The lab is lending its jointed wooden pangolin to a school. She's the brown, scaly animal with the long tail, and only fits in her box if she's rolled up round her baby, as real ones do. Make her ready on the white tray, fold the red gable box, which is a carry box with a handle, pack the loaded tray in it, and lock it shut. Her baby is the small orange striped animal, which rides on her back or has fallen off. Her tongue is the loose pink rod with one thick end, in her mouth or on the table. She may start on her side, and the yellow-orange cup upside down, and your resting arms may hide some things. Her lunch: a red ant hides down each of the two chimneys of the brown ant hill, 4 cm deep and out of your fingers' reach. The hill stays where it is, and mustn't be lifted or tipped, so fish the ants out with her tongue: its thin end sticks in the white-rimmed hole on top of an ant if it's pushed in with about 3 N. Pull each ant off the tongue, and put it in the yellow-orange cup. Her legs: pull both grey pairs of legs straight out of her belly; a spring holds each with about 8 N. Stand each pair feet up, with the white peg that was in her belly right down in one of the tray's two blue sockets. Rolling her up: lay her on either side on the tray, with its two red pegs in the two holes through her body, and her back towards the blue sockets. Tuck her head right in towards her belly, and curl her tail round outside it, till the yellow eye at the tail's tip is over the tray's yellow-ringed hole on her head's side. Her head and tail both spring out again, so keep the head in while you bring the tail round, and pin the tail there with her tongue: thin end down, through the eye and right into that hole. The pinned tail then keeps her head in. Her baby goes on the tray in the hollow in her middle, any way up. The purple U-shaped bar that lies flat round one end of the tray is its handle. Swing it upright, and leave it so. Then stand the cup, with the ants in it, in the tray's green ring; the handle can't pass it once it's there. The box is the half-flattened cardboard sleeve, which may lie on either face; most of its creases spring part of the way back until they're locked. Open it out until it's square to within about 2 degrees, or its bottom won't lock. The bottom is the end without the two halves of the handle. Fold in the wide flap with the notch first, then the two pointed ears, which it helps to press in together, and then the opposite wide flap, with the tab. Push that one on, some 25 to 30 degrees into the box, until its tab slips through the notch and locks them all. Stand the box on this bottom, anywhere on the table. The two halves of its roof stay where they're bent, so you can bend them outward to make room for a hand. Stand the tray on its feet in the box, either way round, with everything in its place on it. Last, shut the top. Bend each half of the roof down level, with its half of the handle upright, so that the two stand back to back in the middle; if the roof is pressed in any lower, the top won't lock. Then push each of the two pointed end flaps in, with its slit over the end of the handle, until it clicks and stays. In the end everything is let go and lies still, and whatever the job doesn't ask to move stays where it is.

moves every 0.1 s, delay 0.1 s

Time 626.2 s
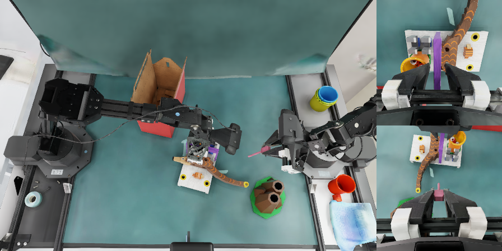C565 R558679315439579509513499599015 L512704323512599499473502404028

L500497502
L500497502
L500497502
L500496502
L500483501
L499471502
L498460501
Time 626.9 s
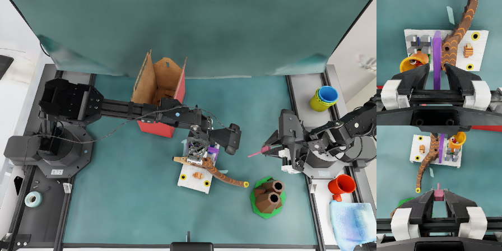C565 R558679315439579509513499599015 L512704323511599499473502404029

L497453501
L491457500501499489500
L485466499502497481500
R487500496502499495490 L478477497502497476500
R475501492504498490490 L474484495501498475500
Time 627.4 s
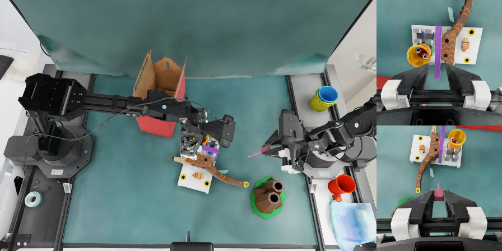C565 R557679315439579509512498599015 L507693324521598500477505403029

R465500489504498489490 L472488494500499475500
R462498487502497490490 L472489495500499476500
R462498486501495490490 L474492495499499476500
R462498487499495491490 L474495495498500476500
R462500487498494492490 L476501494497501476505
